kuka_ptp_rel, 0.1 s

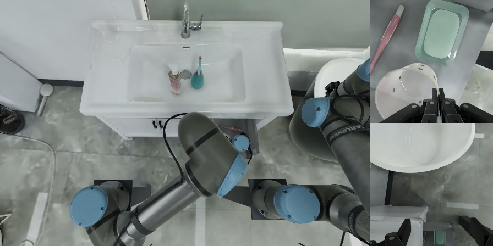R joints -90 -73 -130 -65 74 87, 338 -539 161, 1 -29 -96, -100 -4 0, 88. L joints -144 -156 -98 -13 95 16, 270 -227 -301, 10 -1 -100, -94 -34 -9, 4. Camera 62 37 884, 29 -1 -96, 0 -100 1

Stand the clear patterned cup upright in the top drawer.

L: PTP_REL {A1 -0.01, A2 -0.11, A3 0.02, A4 0.09, A5 0.00, A6 -0.01}
L: GRIP(0.1)
